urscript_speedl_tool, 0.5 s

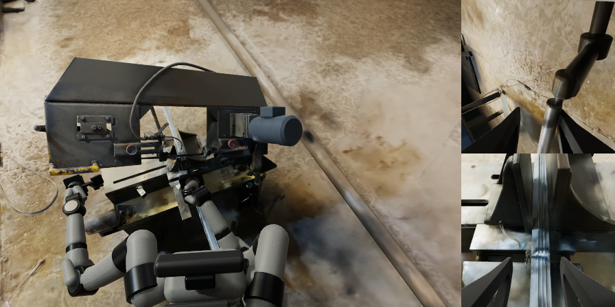R -182 1097 597, -31 58 75, 93 0 38, 43. L -678 1101 554, -38 68 63, 26 73 -63, 34. Camera 1725, 1 84 55, 100 -1 0

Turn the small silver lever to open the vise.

speedl(in_tool([0.000, 0.000, 0.000, 0.00, 0.00, 0.00]), a=5) # right
rq_move(130) # right
speedl(in_tool([-0.004, -0.004, -0.042, -0.01, 0.00, 0.00]), a=5) # left
rq_move(160) # left
